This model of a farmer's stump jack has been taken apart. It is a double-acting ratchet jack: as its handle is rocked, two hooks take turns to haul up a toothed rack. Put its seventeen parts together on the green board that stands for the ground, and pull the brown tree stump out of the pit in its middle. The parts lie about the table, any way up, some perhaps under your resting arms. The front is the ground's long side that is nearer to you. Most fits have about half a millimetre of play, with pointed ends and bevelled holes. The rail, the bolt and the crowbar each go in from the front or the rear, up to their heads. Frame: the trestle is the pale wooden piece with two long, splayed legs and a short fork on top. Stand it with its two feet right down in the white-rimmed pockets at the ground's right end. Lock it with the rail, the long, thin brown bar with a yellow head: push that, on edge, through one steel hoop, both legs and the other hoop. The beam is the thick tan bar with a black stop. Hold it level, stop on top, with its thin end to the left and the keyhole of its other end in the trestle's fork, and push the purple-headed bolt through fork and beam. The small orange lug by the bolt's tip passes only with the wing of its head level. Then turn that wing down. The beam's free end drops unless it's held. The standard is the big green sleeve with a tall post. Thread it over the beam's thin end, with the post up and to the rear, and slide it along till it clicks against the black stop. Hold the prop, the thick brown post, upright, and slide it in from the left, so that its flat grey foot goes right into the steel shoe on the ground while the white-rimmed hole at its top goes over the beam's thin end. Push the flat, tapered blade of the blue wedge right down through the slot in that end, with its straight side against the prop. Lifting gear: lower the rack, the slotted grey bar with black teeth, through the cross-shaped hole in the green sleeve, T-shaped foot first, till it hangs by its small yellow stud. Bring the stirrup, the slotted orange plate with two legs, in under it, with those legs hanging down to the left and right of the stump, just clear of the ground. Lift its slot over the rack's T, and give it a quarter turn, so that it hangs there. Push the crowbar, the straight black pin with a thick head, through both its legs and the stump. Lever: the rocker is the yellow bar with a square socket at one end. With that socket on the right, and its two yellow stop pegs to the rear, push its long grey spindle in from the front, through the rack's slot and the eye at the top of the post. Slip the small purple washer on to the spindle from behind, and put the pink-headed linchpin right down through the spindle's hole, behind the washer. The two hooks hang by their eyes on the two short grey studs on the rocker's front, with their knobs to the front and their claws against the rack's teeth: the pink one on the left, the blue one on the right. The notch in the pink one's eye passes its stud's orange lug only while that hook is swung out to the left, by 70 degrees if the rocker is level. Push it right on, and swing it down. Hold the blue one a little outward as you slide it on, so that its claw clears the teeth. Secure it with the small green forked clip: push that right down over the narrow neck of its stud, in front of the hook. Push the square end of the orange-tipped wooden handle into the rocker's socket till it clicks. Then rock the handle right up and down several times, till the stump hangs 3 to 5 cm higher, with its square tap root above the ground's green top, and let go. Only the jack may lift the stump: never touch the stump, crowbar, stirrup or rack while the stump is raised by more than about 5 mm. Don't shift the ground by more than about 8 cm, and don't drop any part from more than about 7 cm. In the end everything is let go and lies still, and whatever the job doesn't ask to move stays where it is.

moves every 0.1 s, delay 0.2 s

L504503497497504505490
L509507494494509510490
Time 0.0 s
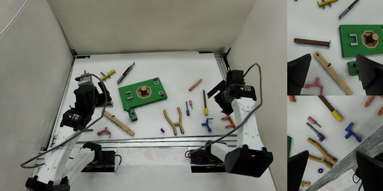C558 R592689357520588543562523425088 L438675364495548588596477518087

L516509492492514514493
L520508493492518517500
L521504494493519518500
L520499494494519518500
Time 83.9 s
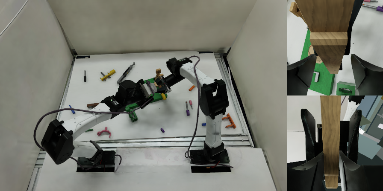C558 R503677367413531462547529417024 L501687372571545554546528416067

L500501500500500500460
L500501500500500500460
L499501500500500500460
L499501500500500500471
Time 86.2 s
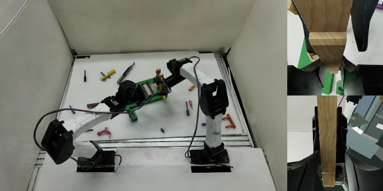C558 R505678367413531461548530417046 L501689372570546554546528416024

R522519520504498498500 L501498500
R522520514508496495500 L501497501500499497490
R521520506512494492500 L501496503499497496490
R520519497516491490500 L500493505497492493490
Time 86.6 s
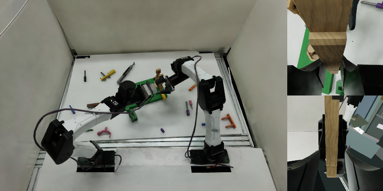C558 R511684374413531463546531417046 L501689372570547554546528416024

R519517495520490489500 L498491507495488490490
R521519494523489487500 L496490509493483487490
R524519495525489486500 L495489510492480485490
R526518496528489485500 L493487511491477484490
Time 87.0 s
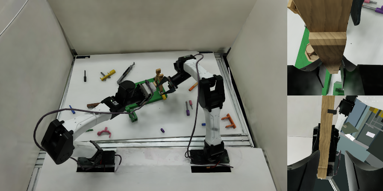C558 R515689374418542462555538425046 L501688372570544556552521417024

R528515496530489485500 L493485511491477482490
R529514496531489485500 L492483511492476481490
R529515498531489485500 L493481511493477480490
R529517500531490484500 L492480510493477479490
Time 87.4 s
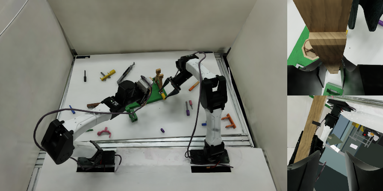C558 R522694373427559465566546440046 L500687375564541565569506428024

R529518502531491484500 L492479510494477478490
R528518503531492483500 L492479509495478477490
R527517504532492484500 L492478509495478476490
R528516506532493483500 L491478510496478476490
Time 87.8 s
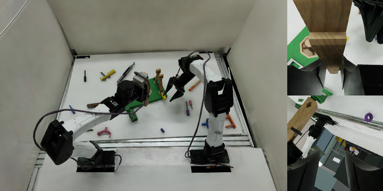C558 R529699370438574475576549457046 L498685377557536574581488443024

R528516508533493483500 L491477510496478475490
R528515510533494483500 L491476510497479475490
R528515512533495482500 L491477509497479474490
R528514513533496482500 L490476510498480474490
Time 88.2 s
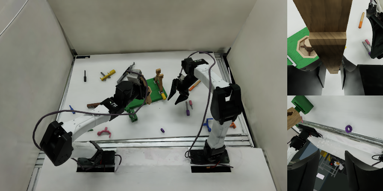C558 R536703369449586490584547474046 L496682380550530581586469459024

R527514513533497482500 L490477510498480473490
R527513514533497482500 L489477510499481473490
R526511515533498481500 L490477509499481473490
R527510517534499481500 L489477509500481472490
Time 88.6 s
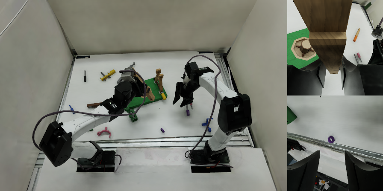C558 R544708366462592509591539487046 L494679382541524588582449475024

R527509518534500481500 L489476510500481472490
R528507519534502481500 L488478511501482471490
R529505520534503481500 L489480511501482471490
R529504521535505481500 L489483511501483471490
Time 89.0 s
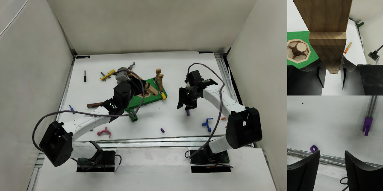C558 R551713364475592530596527497046 L492675385532517593571431488024

R529502521535506481500 L489485512501483471490
R525502520535506484500 L489489514502484471490
R521500521534506487500 L489492514502484471490
R518509519526506489500 L490495514502485472490
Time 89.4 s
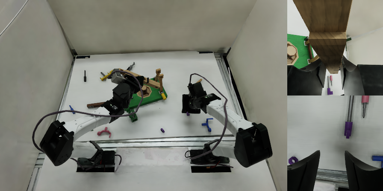C558 R559718362489586551599512501046 L490672388522509597553415496024

R517516518518506490500 L491495515503485473490
R512510520513505493500 L492494511503488479490
R508501520511504495500 L493498511503489481490
R504491521512504497500 L494501511503490482490
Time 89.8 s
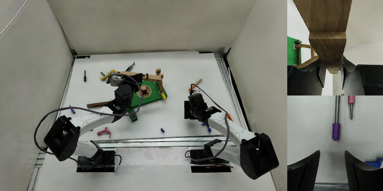C558 R563726360496580560600504501046 L489673392513504599533406500024

R503488520511504497500 L495503512503490483490
R504490517509504497500 L496507513502491484490
R504491515508504497500 L497506512502492485490
R503492513507503498500 L497505513503492485490
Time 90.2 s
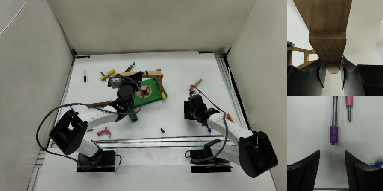C558 R563725362497577563600503500046 L489675395507501600520402500024

R502494510506502498500 L499507514503492486490
R501497506503501499500 L500508515503492487490
R500499503 L501508516503493488490
L502505517504494489490
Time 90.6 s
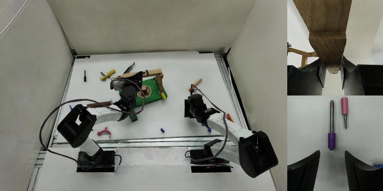C558 R564723365500573568600501498046 L490680399502501600509400501024

L503501517504494490490
L503497516505495491490
L502494513505495492490
L500494509504496494490
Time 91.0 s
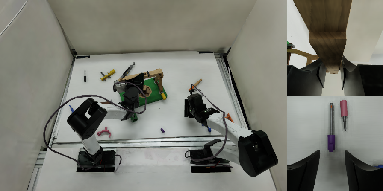C558 R564723365501573568600501498046 L492687403500501600504400501024

L499496507503496496490
L498496506502496497490
L498499505501496497490
L498501505501496498490
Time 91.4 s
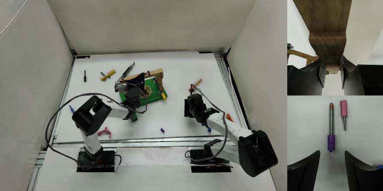C558 R564723365501573568600501498046 L493688404499499600501400499024

L498502505501496498490
L498501504501496499490
L498499504500496499490
L497499503500496500490
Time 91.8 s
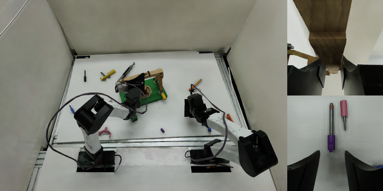C558 R564723365501573568600501498046 L493689404499499600500400499024

L498499503500497500490
L498499503500497500490
L498499503500497500490
L498499503
L499499503
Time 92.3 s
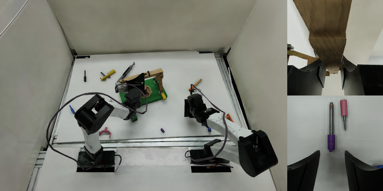C558 R564724365501573568600501498046 L492689404498498600500400498024

L500498502
hold
hold
hold
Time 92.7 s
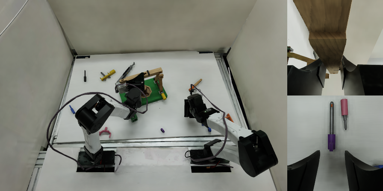C558 R564724365501574568600501498046 L492689405495498600500400498024

hold
hold
hold
hold
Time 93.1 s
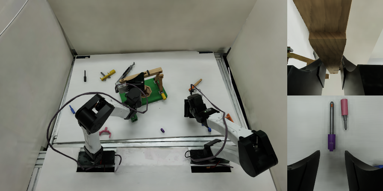C558 R564724365501574568600501498046 L492689405495498600500400498024

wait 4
L503500500500501500490
L506500500500502500490
L506501500
L505502499
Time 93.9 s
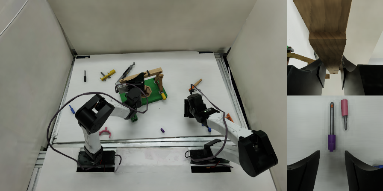C558 R564723365500574568600501498046 L492689405495499600500400499024

L504503499
L503504499
L503504499
L503504499
L503504499
L502504499
L502504500
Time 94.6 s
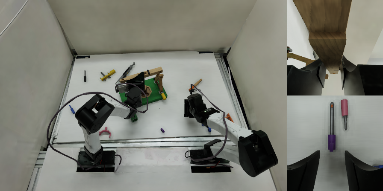C558 R564723365500574568600501498046 L492688406496498600500400498024

L501503500
L500502500
hold
hold
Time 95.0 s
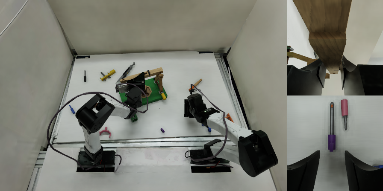C558 R564723365500574568600501498046 L493689406497499600500400499024

hold
L499501500
L499503500
L499505499
L500506499500499499490
L500505499501499498490
L499502499502499497490
L499504499502499497490
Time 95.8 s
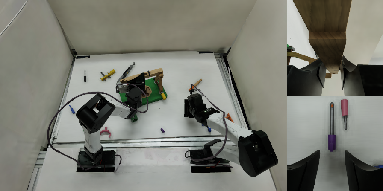C558 R564723365500574568600501498046 L493691406497500600501400500024

L498505499502499497490
L498508498
L497507498
L497507498
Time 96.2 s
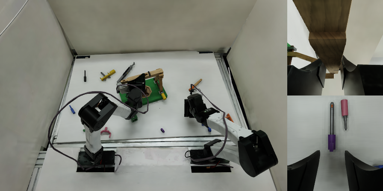C558 R564723365500574568600501498046 L493693406497499600500400499024

L496508497500499499490
L496510497
L496512497
L496510497
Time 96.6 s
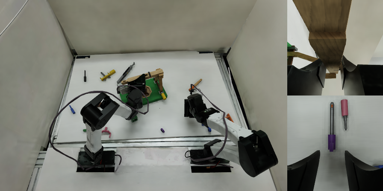C558 R564723365500574568600501498046 L494694406497499600500400499024

L496507497
L496503497
L496502497
L496502497
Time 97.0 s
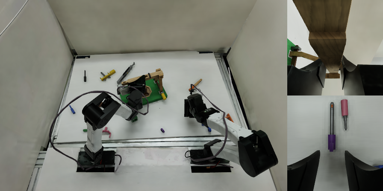C558 R564723365500574568600501498046 L494696406497499600500400499024

L496502497
L497502498
L498501499
hold
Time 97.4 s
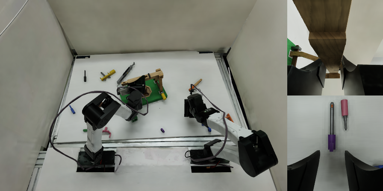C558 R564723365500574568600501498046 L493697406497499600500400499024

hold
hold
hold
hold
